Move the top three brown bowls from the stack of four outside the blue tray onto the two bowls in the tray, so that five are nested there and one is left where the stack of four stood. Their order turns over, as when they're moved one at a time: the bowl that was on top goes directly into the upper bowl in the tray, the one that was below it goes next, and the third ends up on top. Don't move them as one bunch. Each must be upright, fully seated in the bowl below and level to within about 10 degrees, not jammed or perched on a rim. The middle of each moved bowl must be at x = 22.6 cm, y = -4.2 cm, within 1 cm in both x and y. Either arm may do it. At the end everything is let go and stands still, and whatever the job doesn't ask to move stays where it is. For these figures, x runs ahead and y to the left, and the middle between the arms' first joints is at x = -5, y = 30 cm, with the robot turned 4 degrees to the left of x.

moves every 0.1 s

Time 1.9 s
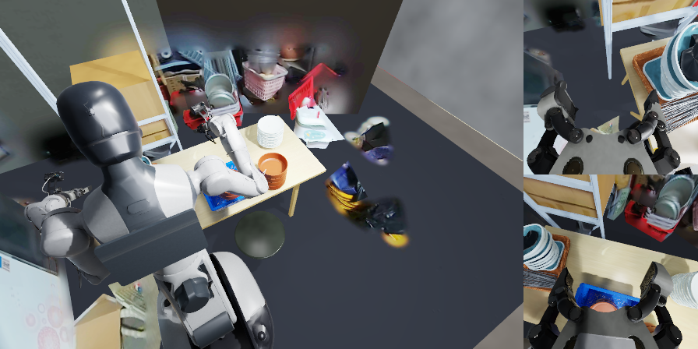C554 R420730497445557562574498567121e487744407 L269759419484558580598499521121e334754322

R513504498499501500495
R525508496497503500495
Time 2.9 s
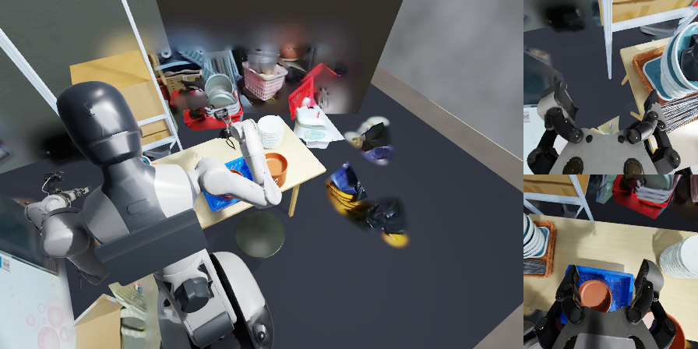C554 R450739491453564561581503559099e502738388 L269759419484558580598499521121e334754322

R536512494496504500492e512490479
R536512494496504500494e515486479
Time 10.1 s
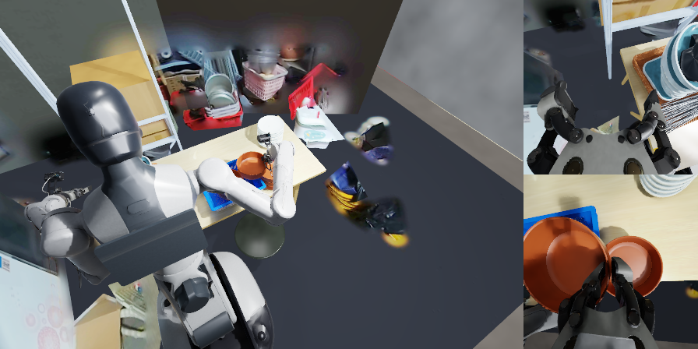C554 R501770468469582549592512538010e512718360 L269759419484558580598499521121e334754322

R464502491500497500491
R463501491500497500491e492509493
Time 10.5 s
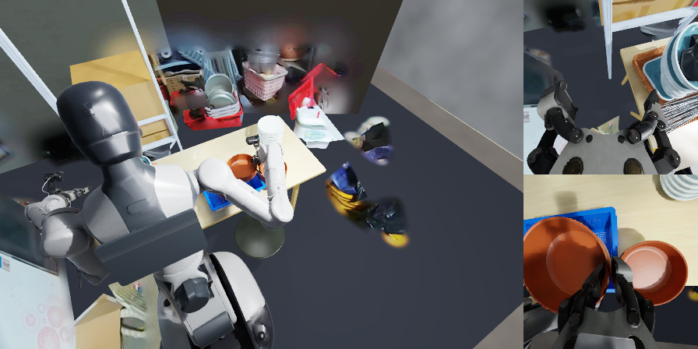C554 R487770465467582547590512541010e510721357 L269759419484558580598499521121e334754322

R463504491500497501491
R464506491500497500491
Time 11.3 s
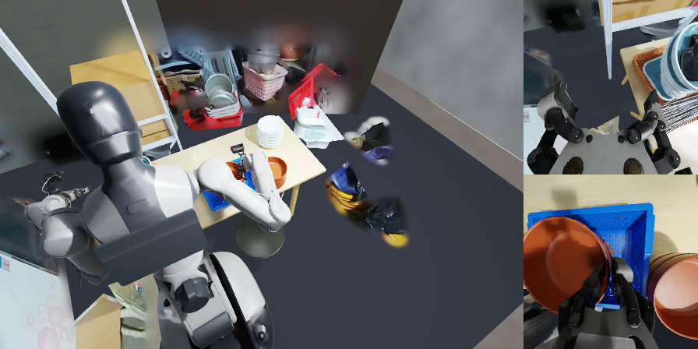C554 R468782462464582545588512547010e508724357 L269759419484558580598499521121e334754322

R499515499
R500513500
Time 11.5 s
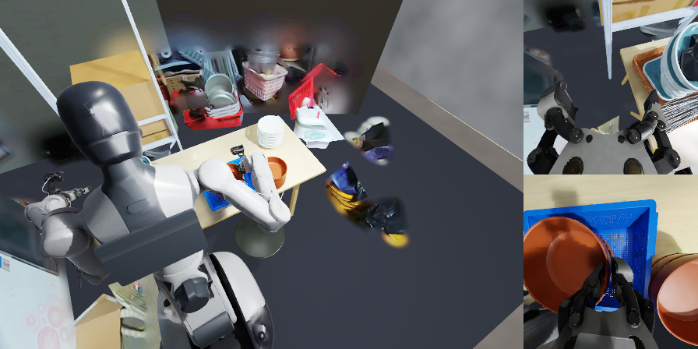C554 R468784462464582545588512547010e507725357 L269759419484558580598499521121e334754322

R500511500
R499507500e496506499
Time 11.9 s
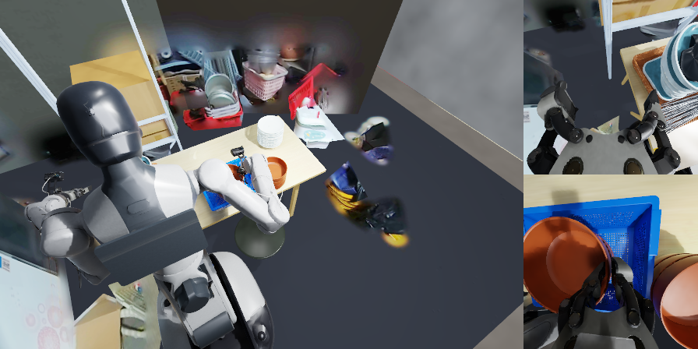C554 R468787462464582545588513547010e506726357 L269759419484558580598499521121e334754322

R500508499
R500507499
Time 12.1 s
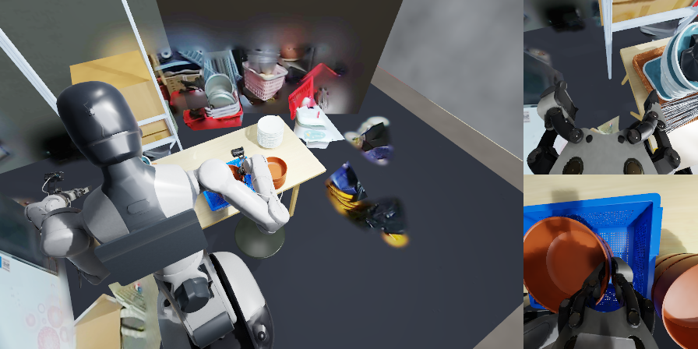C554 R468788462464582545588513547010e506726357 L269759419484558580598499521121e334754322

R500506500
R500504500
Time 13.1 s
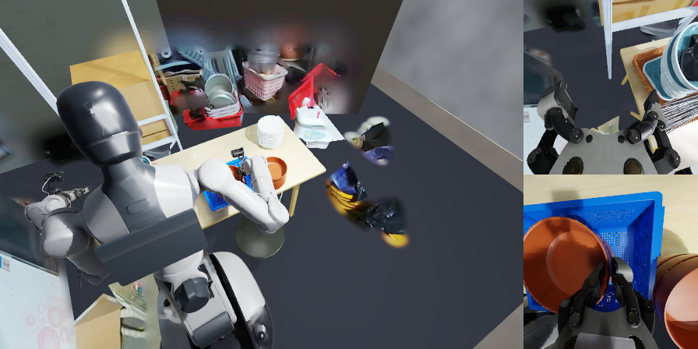C554 R467789462464582545588513547010e506727357 L269759419484558580598499521121e334754322

R501501500500500500520
R501501500500500500516
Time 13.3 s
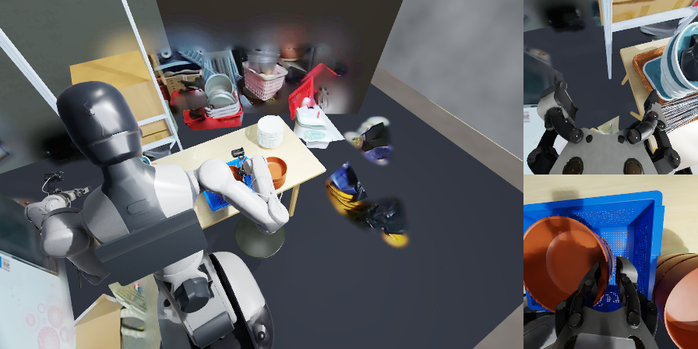C554 R468790462464582545588513547026e506727357 L269759419484558580598499521121e334754322

hold
hold
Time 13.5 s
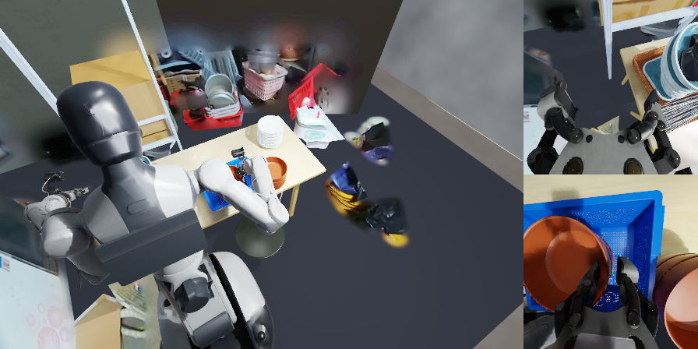C554 R468790462464582545588513547028e506727357 L269759419484558580598499521121e334754322

hold
hold
R500486500500500500520
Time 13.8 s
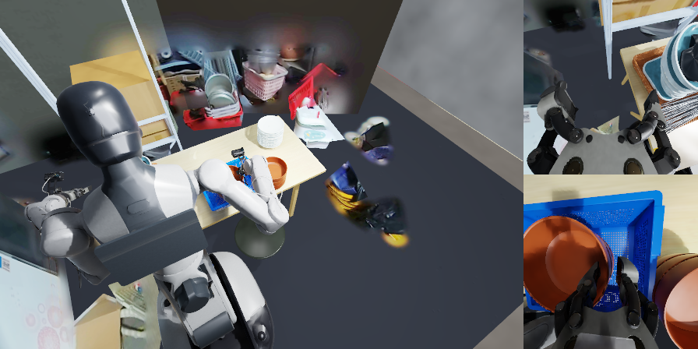C554 R468789462464582545588513547031e506727357 L269759419484558580598499521121e334754322

R500473500500500500520
R507467503501501499513
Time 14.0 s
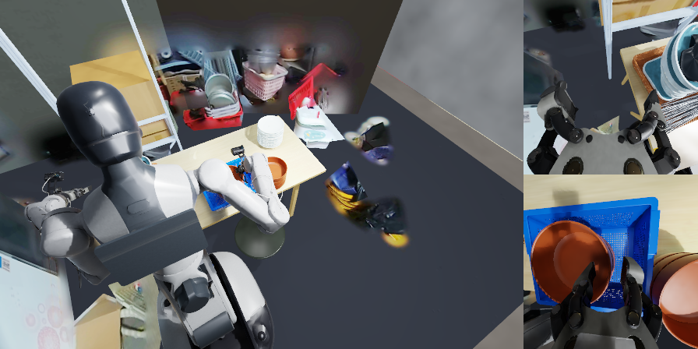C554 R468785461464582545588514546045e506726356 L269759419484558580598499521121e334754322

R515469504
R525477506501502499500
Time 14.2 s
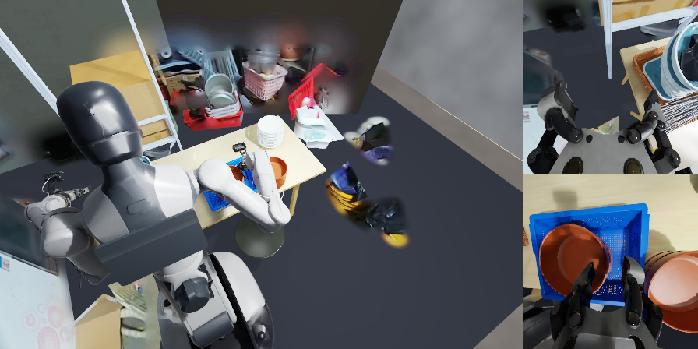C554 R471778462464581546588513546048e507724356 L269759419484558580598499521121e334754322

R532485508500503500500
R537493508500503500500
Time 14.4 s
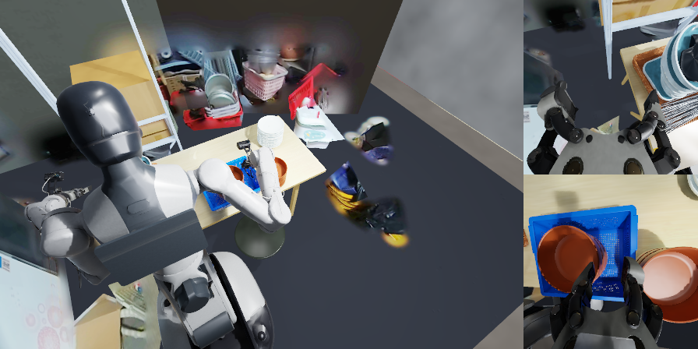C554 R478775464465581546589513544048e508723356 L269759419484558580598499521121e334754322

R538495508500503499500
R537497508500504499500
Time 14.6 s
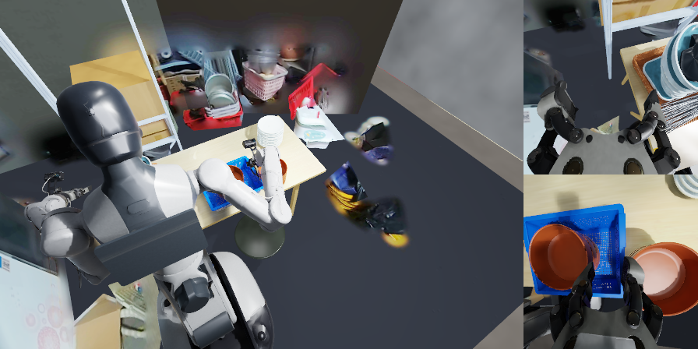C554 R485775465466581547590513542048e509723357 L269759419484558580598499521121e334754322

R537498508500503499500
R537499508500503500500
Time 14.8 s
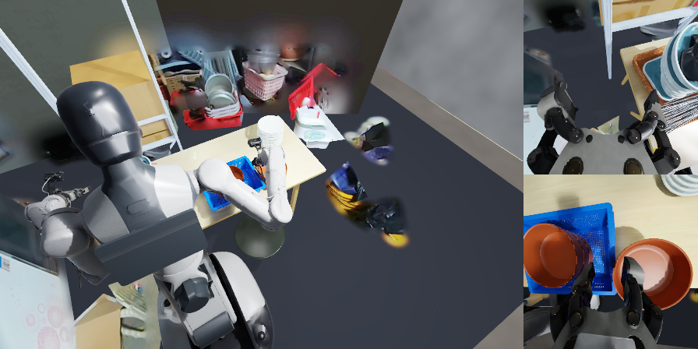C554 R492774466467581548591513541048e509722358 L269759419484558580598499521121e334754322

R537498508500503500500e502502508
R537498508500503500500e502502510
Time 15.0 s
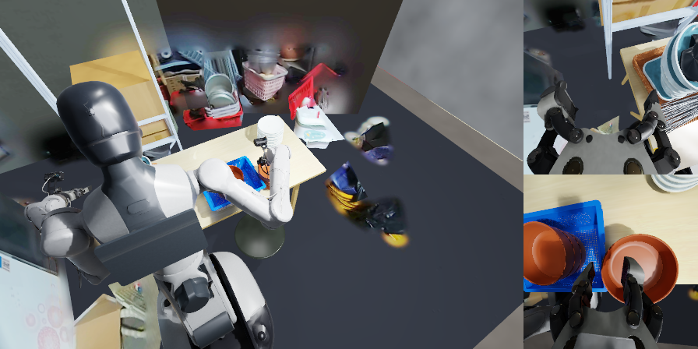C554 R500775467468582548591513539048e510722359 L269759419484558580598499521121e334754322

R537497510500504500500
R537497510500504500500
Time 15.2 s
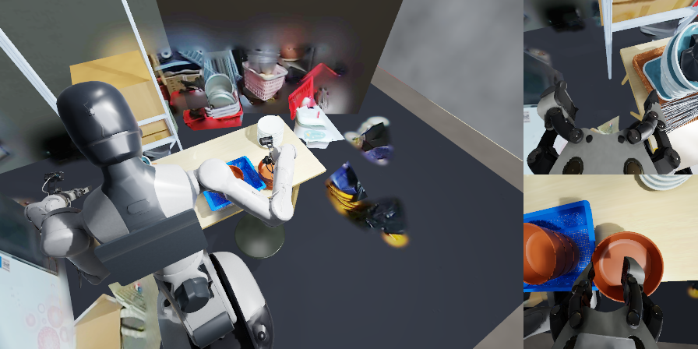C554 R507774469469582549592513537048e511722361 L269759419484558580598499521121e334754322

R536497510500503500500
R536498509500503500500
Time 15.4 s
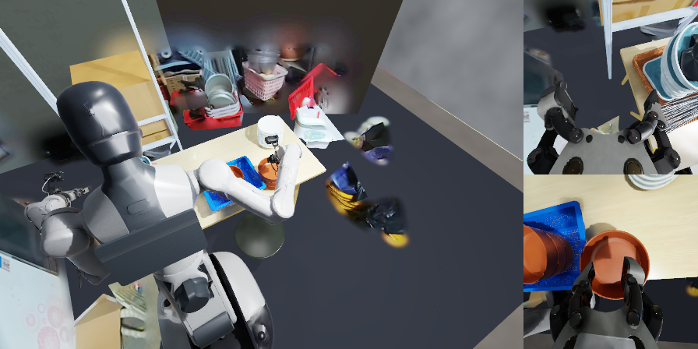C554 R513774470470581549593513535048e512721363 L269759419484558580598499521121e334754322

R535498509500503500500
R522499506
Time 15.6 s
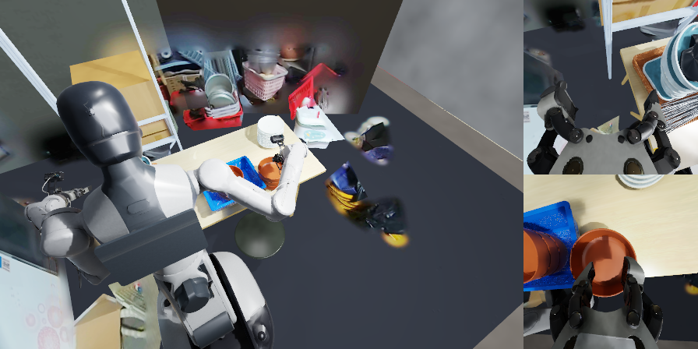C554 R521774472471582550593513533048e513721366 L269759419484558580598499521121e334754322

R518500505
R518501506500501500500
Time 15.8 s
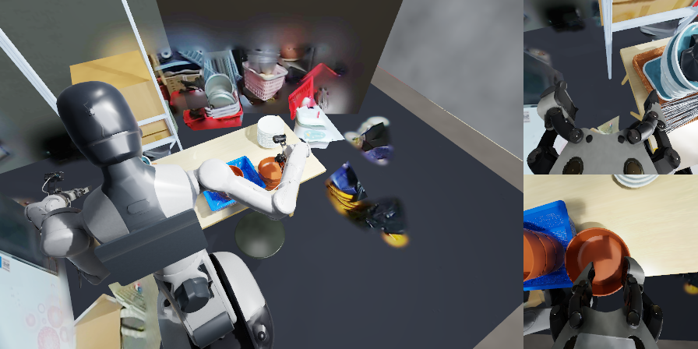C554 R523775472471582550593513533048e513720367 L269759419484558580598499521121e334754322

R519501506
R514499505501502500500
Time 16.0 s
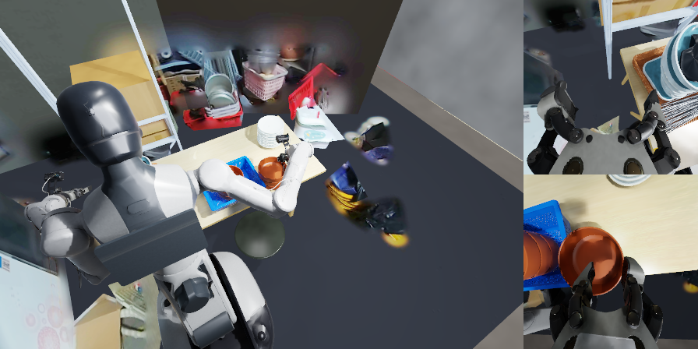C554 R527775473472582550594513532048e514720369 L269759419484558580598499521121e334754322

R510502504
R508504503
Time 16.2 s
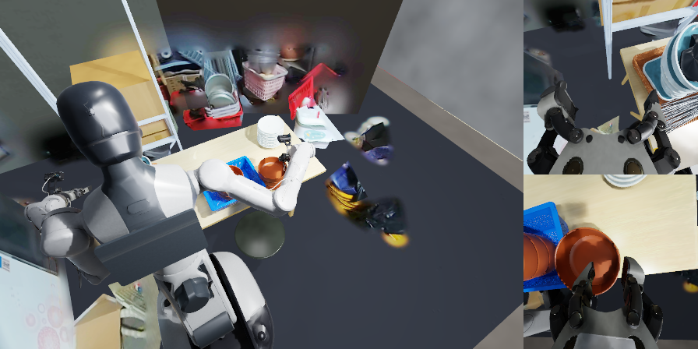C554 R529776473472581551594513531048e514720370 L269759419484558580598499521121e334754322

R506505502
R505504502
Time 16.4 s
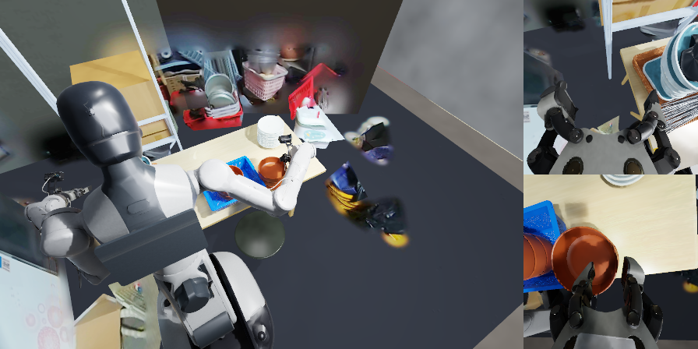C554 R531777474472581551594513531048e514720371 L269759419484558580598499521121e334754322

R504503502
R504503502e504493503
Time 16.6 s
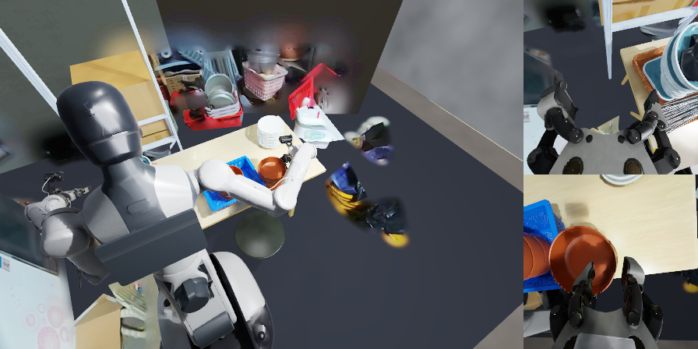C554 R532778474472581551594513530048e515720371 L269759419484558580598499521121e334754322

R504504502e504492503
R503504500
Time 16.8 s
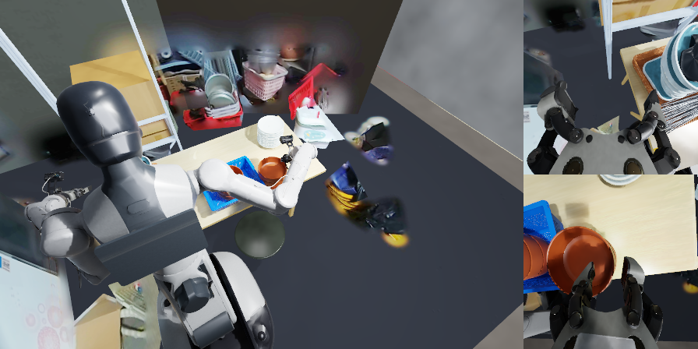C554 R532778474472581551594513530048e515718372 L269759419484558580598499521121e334754322

hold
hold
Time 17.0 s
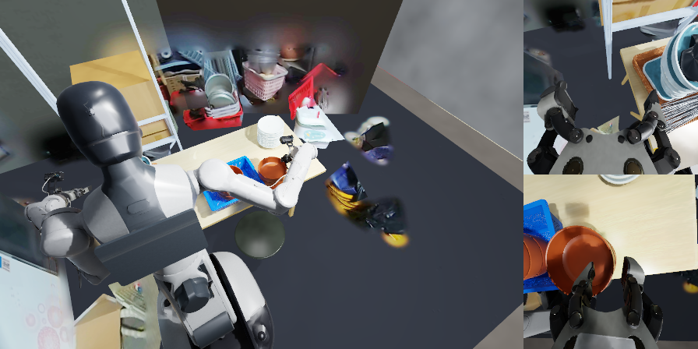C554 R532779474472581551594513531048e515718372 L269759419484558580598499521121e334754322

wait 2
R500510500
R500521500
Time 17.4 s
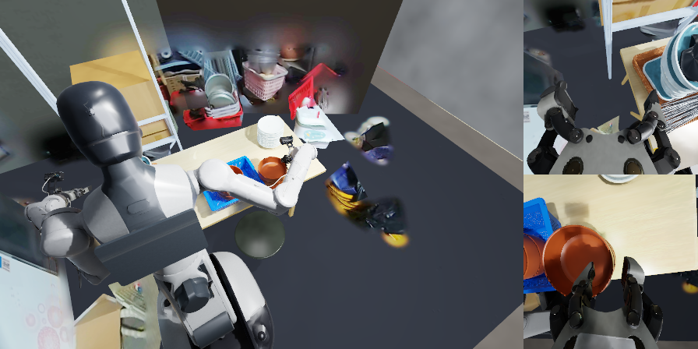C554 R533781474472581551594513531048e515719372 L269759419484558580598499521121e334754322

R500525500499500500495
R499523500500500501495
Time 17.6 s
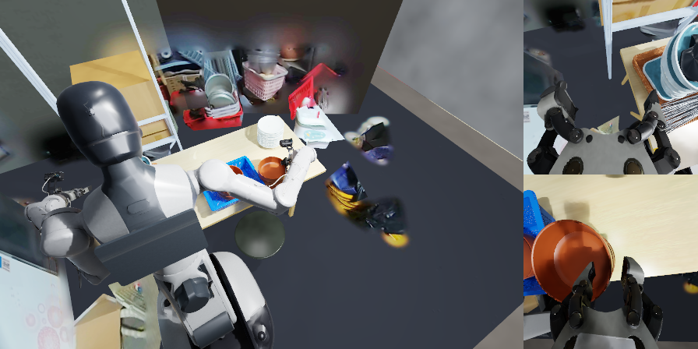C554 R533786474472582551594513531045e515720373 L269759419484558580598499521121e334754322

R499516501500500501487
R499512500500501500490
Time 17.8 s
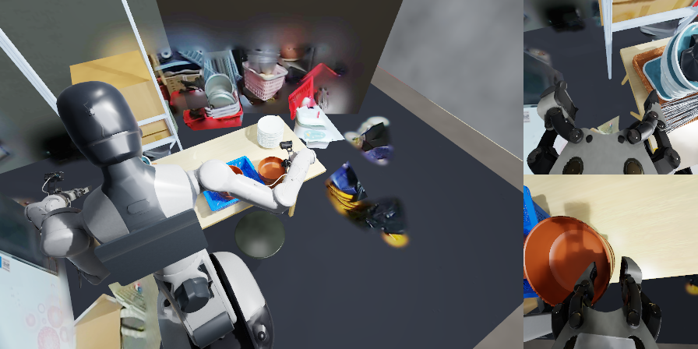C554 R533789474472582551594513531038e514721374 L269759419484558580598499521121e334754322

R500505501500500500460
R499502501500500501465e502495501
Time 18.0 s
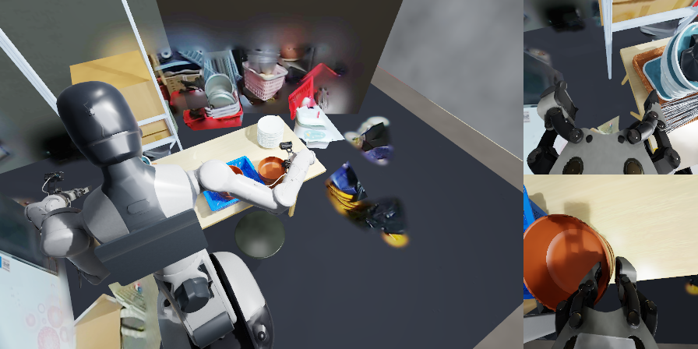C554 R533790474472582551594513531016e514721374 L269759419484558580598499521121e334754322

R500500501500500500478e503495500
R500500499500500499491
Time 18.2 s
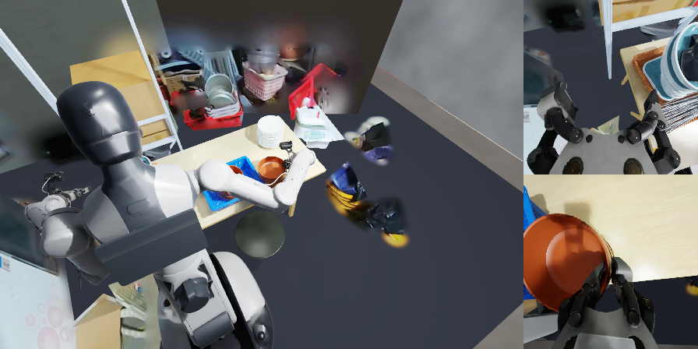C554 R533790474472582551594513531009e515720375 L269759419484558580598499521121e334754322

R500500500500500500492
R500500500500500500492
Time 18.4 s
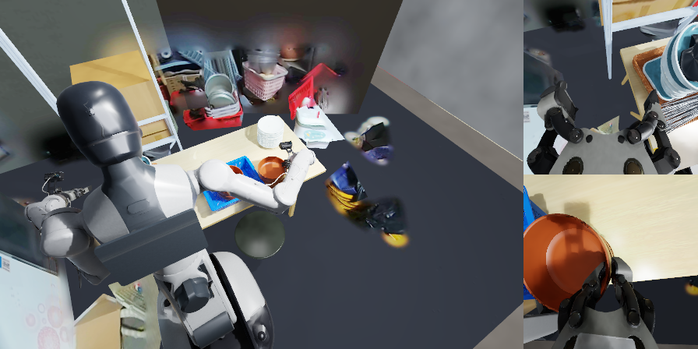C554 R533790474472582551594513531009e515720374 L269759419484558580598499521121e334754322

R500493500
R500486500
